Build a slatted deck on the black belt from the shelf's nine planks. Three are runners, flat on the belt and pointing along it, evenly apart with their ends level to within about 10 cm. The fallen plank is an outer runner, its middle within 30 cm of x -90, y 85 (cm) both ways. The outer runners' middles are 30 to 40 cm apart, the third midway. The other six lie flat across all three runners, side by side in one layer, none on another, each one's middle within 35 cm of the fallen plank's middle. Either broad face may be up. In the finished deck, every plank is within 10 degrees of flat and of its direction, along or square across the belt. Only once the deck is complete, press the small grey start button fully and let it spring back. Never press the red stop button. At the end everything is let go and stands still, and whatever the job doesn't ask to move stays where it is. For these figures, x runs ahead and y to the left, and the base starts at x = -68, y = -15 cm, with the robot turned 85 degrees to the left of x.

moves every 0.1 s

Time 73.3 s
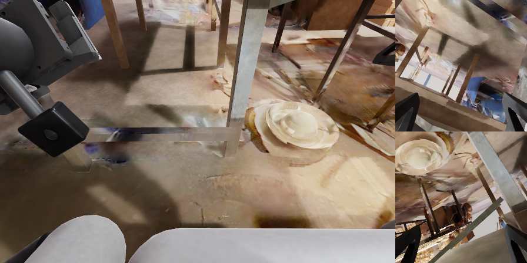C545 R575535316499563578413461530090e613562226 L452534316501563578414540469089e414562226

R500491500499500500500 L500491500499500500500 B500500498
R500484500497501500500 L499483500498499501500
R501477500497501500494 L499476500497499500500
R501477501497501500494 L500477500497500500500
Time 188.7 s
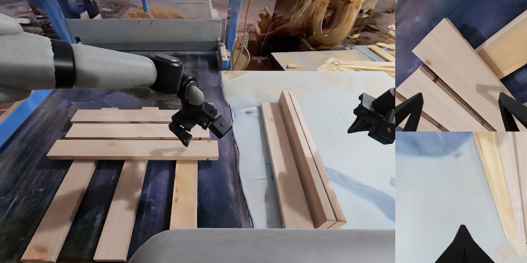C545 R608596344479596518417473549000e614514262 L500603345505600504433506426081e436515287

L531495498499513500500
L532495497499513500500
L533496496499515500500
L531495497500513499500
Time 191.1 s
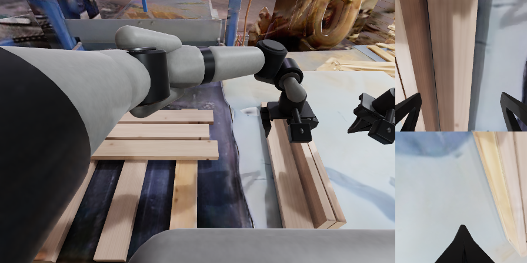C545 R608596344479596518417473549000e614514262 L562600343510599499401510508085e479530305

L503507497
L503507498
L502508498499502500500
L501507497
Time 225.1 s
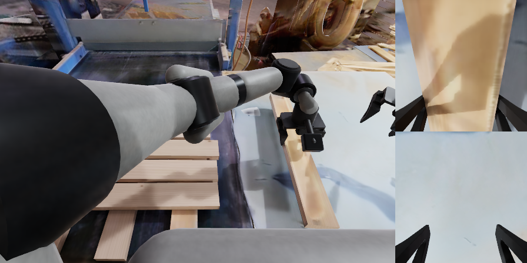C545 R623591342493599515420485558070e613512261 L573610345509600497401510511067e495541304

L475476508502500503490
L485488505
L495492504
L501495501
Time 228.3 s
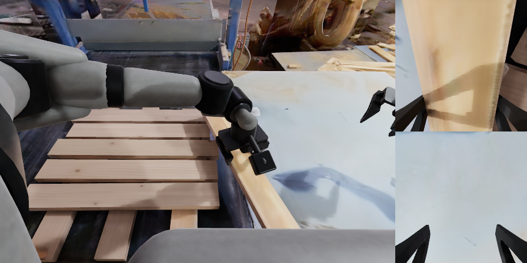C545 R623591342493599515420485558070e613512261 L526606325507600499406506468067e442527295

L473503491499492500490
L475501492500492500490
L473499489500491500490
L465500483499490500490
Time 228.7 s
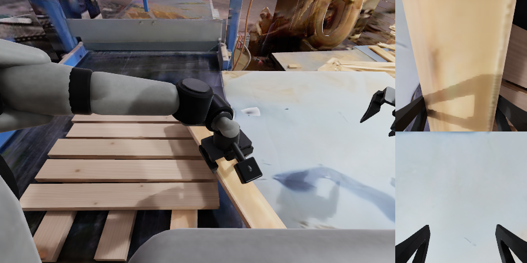C545 R623591342493599515420485558070e613512261 L516606319507600499409506458067e434523288

L474502492499492500490
L475500492500492500490
L473500488500491500490
L464501483499489500490
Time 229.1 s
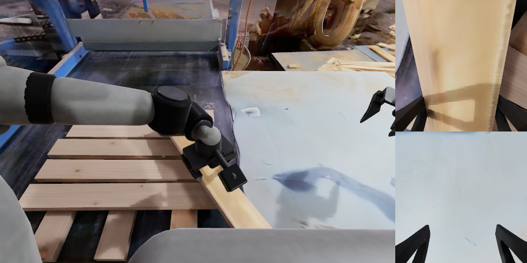C545 R623591342493599515420485558070e613512261 L506607314507600499414505448067e427519280

L475502491500492500490
L476500491500492500490
L473499488500491500490e491482474
L464501483499489500490e489478466
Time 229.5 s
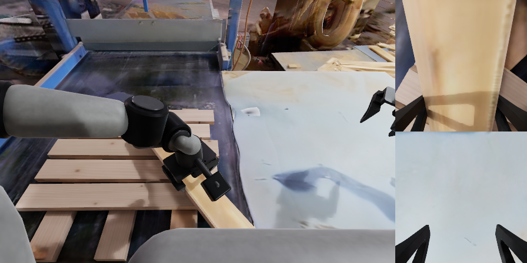C545 R623591342493599515420485558070e613512261 L495607308507600498421504439067e422514270

L475500493500492500490
L478497493501493500490
L473499487500491500490
L464501482499489500490
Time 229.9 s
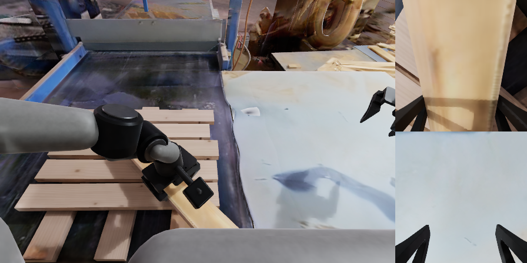C545 R623591342493599515420485558070e613512261 L485607303507600498428503430067e419509260

L475500492500493500490
L477499491501491500490e500486476
L474500487501488500490e501485470
L468502486500487501490
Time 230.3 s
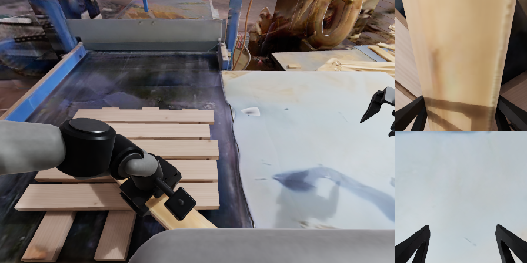C545 R623591342493599515420485558070e613512261 L476608297507600498437502422067e418505248

L468501492502484501490
L467503489502481502490
L470506485501479502490
L476505488502480501490
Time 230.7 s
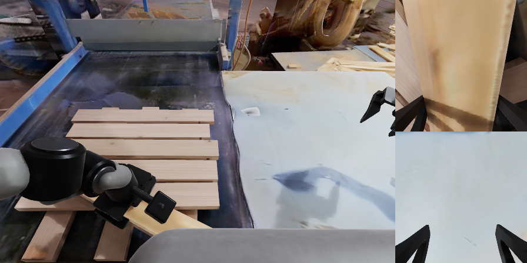C545 R623591342493599515420485558070e613512261 L463610293504600501459503409067e418504237

L478505491502480501490
L480506490502480501490
L481507488501480501490
L482507487501480500490
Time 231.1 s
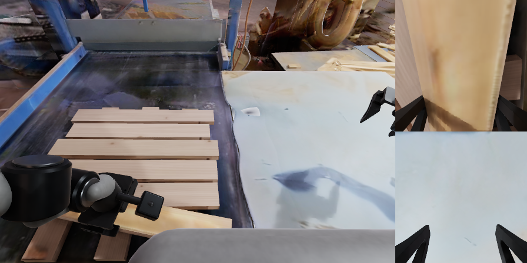C545 R623591342493599515420485558070e613512261 L456612290501600505484506401067e418504231

L488504492501488500490
L492508494501492500490
L494511495501493500490
L493513494500493500490
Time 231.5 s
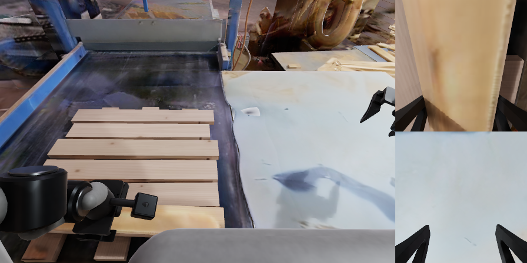C545 R623591342493599515420485558070e613512261 L453614288501600508496508400067e418504231

L494511494499495500490
L494510496499496501490
L495510497
L497510498
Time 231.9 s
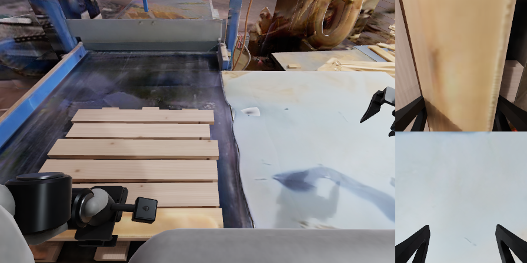C545 R623591342493599515420485558070e613512261 L453618287501600507500507400067e417505234

L496509499
L496509500
L496506500
L496503500500500501514
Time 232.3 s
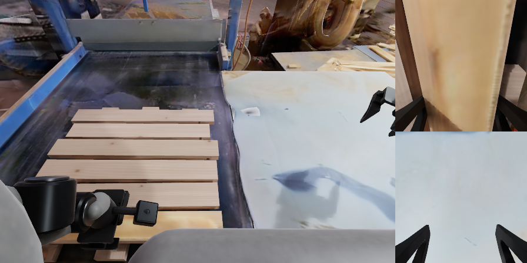C545 R623591342493599515420485558070e613512261 L453620286501600506500506400067e417506236

L496501500500500501512
L496501500500499501511
L496501500
L497501500
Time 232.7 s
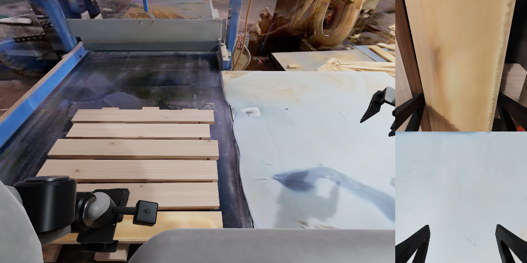C545 R623591342493599515420485558070e613512261 L452620287500600507500507400077e417506236

L497501500
L497501500
L498501500
hold
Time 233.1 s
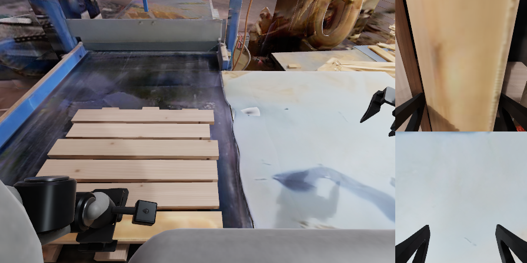C545 R623591342493599515420485558070e613512261 L452620287500600507501507400077e417506236

hold
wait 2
L500483500
L500468500
L487457503502498501491
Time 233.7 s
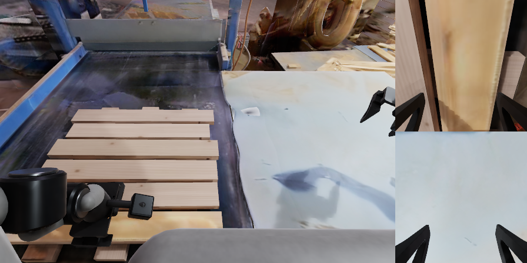C545 R623591342493599515420485558070e613512261 L450613288499600507501507400076e419504228

L475457502501496502491
L465466503501494503480
L467475505502494503486
L468481503501494503493
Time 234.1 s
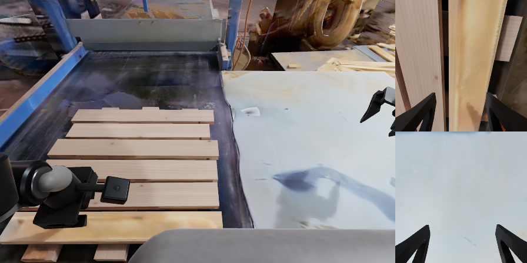C545 R623591342493599515420485558070e613512261 L439601289495600507508508401053e423503212

L478488500501496503500
L479488501501497503487
L474485502500496502487
L465481503501494503492
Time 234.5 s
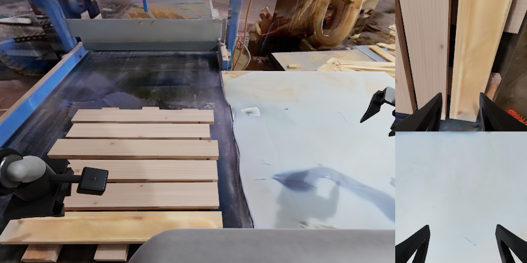C545 R623591342493599515420485558070e613512261 L428596290490599508513509401039e425504207

L478488501501496502500e504506487
L482489499500497502487e503507489
L476486501500496502487
L467480505502495503492
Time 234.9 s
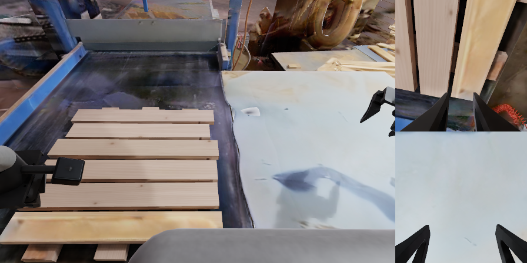C545 R623591342493599515420485558070e613512261 L418590291486599508518511402026e426505204

L480488502501497502500
L481491499500497502489
L474488500501496503489
L464484501502494504494
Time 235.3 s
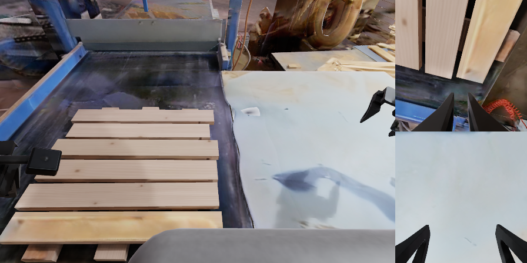C545 R623591342493599515420485558070e613512261 L407586292481598509523514404014e427505203

L478491499501496502500
L479493499500497501494
L474491499501496502494
L463487499502493504500
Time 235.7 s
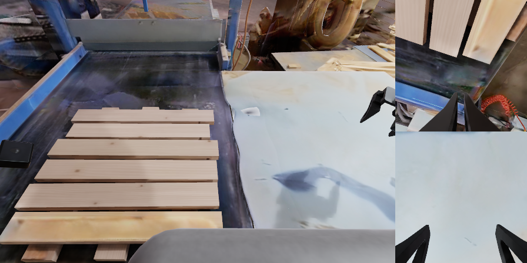C545 R623591342493599515420485558070e613512261 L396582292477597510530516406007e427505203

L480493499501497502500
L479495500501497502500
L474495500502496503500
L463492499503494504500
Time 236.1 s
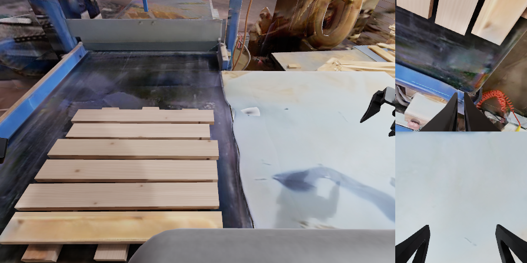C545 R623591342493599515420485558070e613512261 L385579291473596510535520409007e426504204

L479496499502497502500
L480497500502497502493
L473497499502496503493
L463496498503494504500
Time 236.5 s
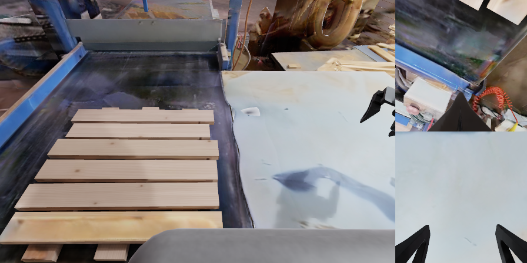C545 R623591342493599515420485558070e613512261 L373578291468594512541525412000e425503206

L479498499502497502500
L481499500502498502500
L473499500503497503500
L463498497504494504500
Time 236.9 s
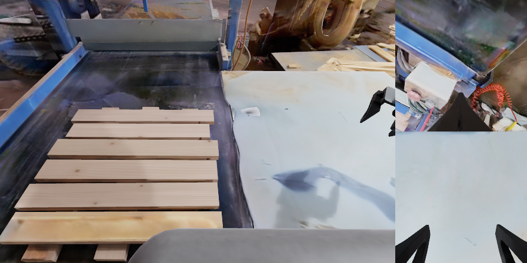C545 R623591342493599515420485558070e613512261 L362577290463592514545531416000e424502209

L479499498502497502500
L481499500502498502500
L473499500503496503500
L463498497504494504500
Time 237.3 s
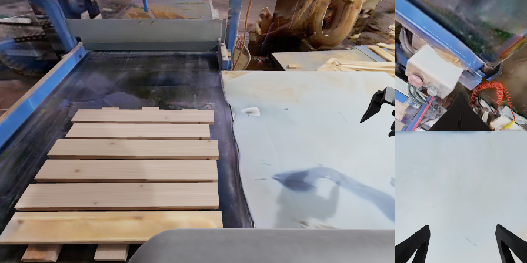C545 R623591342493599515420485558070e613512261 L350576289458589515549537421000e423502213

L479500498502497502500
L480500500502498502500
L473499501504497502500
L463497498505494504500
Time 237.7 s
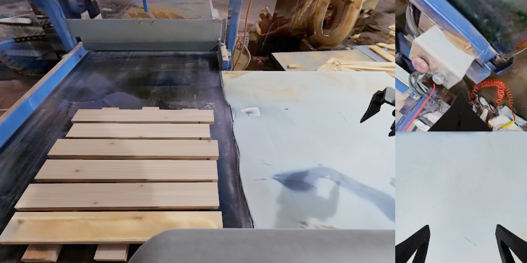C545 R623591342493599515420485558070e613512261 L339575288453587517552543426000e421501219

L479500498502497502500
L484502501501499501500
L480500501503498501500
L476498498503496502500
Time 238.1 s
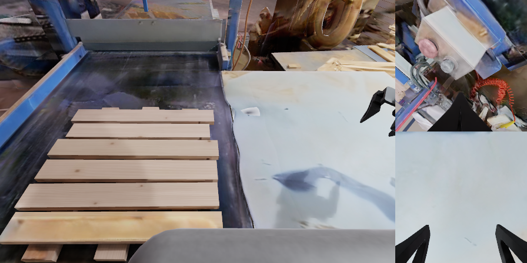C545 R623591342493599515420485558070e613512261 L329575287450584518554547431000e419501225

L483501498502497502500
L488501502
L494501503501500500500
L494500501
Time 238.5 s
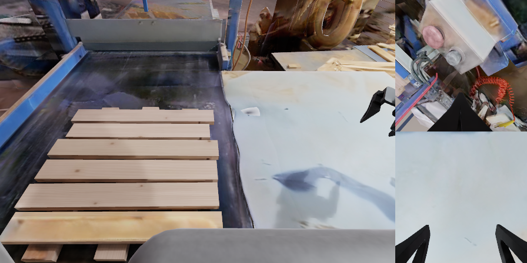C545 R623591342493599515420485558070e613512261 L324575287448583518555550433000e418501229

L494500500501500501500
L493500500501499501500
L494501501
L494500502501500500500
